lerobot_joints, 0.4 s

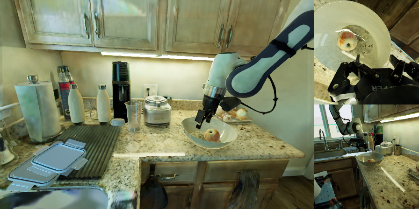R joints 22 14 1 -132 -10 155 13, 523 220 144, 16 0 -99, -31 95 -5, 83. Camera 89 679 439, 86 -39 -32, -40 -92 5
{"j1.pos": 22.3, "j2.pos": 14.1, "j3.pos": 1.1, "j4.pos": -131.5, "j5.pos": -9.6, "j6.pos": 154.8, "j7.pos": 13.0, "grip.pos": 100}

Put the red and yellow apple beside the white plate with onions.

{"j1.pos": 9.8, "j2.pos": 17.5, "j3.pos": 3.3, "j4.pos": -127.1, "j5.pos": -1.3, "j6.pos": 146.1, "j7.pos": -16.0, "grip.pos": 100}
